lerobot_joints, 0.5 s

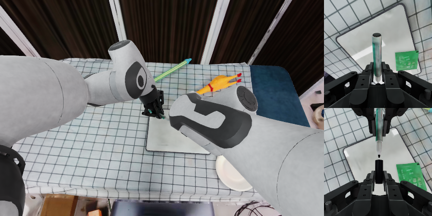R joints 18 1 0 -145 49 156 -135, 479 -73 146, 18 38 -91, 90 -43 0, 15. L joints 3 19 -21 -119 -21 130 -111, 524 23 143, -17 -35 -92, 90 -43 0, 14. Camera 183 -8 792, 49 3 -87, 6 -100 0
{"right_j1.pos": 18.3, "right_j2.pos": 1.4, "right_j3.pos": -0.1, "right_j4.pos": -144.6, "right_j5.pos": 48.7, "right_j6.pos": 156.0, "right_j7.pos": -134.6, "right_grip.pos": 17, "left_j1.pos": 3.4, "left_j2.pos": 18.6, "left_j3.pos": -20.8, "left_j4.pos": -118.8, "left_j5.pos": -21.3, "left_j6.pos": 130.4, "left_j7.pos": -111.3, "left_grip.pos": 16}

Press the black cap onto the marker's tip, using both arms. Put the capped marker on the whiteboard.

{"right_j1.pos": 18.5, "right_j2.pos": 2.5, "right_j3.pos": 0.2, "right_j4.pos": -143.8, "right_j5.pos": 48.5, "right_j6.pos": 156.5, "right_j7.pos": -134.0, "right_grip.pos": 0, "left_j1.pos": 3.5, "left_j2.pos": 18.6, "left_j3.pos": -20.8, "left_j4.pos": -118.8, "left_j5.pos": -21.3, "left_j6.pos": 130.4, "left_j7.pos": -111.3, "left_grip.pos": 0}
